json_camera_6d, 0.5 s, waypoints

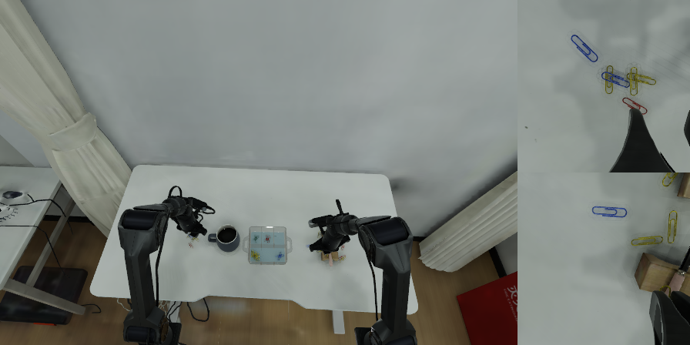R 249 288 1084, 1 59 81, 97 -21 14, 7. L -255 229 1128, 0 57 82, 90 36 -25, 35. Camera 1135, -1 -57 -82
{"right": {"position": [0.249, 0.288, 1.084], "rotation": [-0.258, -0.782, 0.568, 0.966, -0.215, 0.142], "gripper": 0.007}, "left": {"position": [-0.255, 0.229, 1.128], "rotation": [0.440, -0.737, 0.513, 0.898, 0.362, -0.250], "gripper": 0.035}}

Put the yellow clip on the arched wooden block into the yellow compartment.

{"right": {"position": [0.249, 0.288, 1.084], "rotation": [-0.258, -0.783, 0.567, 0.966, -0.215, 0.142], "gripper": 0.000}, "left": {"position": [-0.266, 0.237, 1.157], "rotation": [0.485, -0.707, 0.515, 0.874, 0.389, -0.290], "gripper": 0.036}}
